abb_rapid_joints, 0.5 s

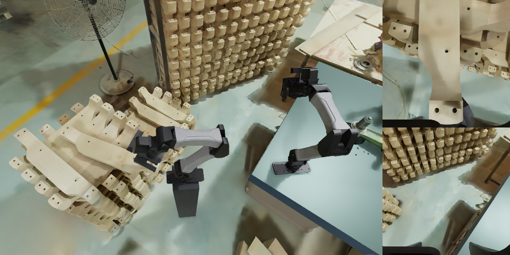R joints -1 71 71 -42 1 0, 332 -299 234, 74 -2 -67, -2 -100 1, 74. L joints 94 50 66 -82 13 26, 10 425 205, 20 42 -89, 91 -42 1, 74. Camera -394 301 1109, 54 -5 -84, -9 -100 1
T_ROB_R: MoveAbsJ [-1.0,71.3,71.2,-41.9,0.7,-0.5], vmax, fine, tool0;
T_ROB_R: g_MoveTo 74.0;
T_ROB_L: MoveAbsJ [94.4,49.8,65.9,-81.9,13.3,26.2], vmax, fine, tool0;
T_ROB_L: g_MoveTo 74.0;

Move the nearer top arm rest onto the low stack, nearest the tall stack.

T_ROB_L: MoveAbsJ [118.4,60.2,61.0,-74.2,39.0,42.5], vmax, fine, tool0;
T_ROB_L: g_MoveTo 73.8;
